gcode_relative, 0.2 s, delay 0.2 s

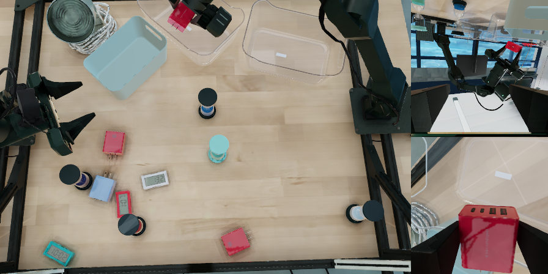R 232 21 125, 22 35 -91, -50 -76 -41, 50. L -10 242 173, 40 -91 -6, 91 40 -11, 80. Camera -308 -4 909, 27 -2 -96, -4 -100 1

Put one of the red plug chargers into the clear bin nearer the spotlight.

T1 G91 G1 X-1.6 Y-0.5 Z-1.0 A-0.3 B-0.3 C0.1 S8.0
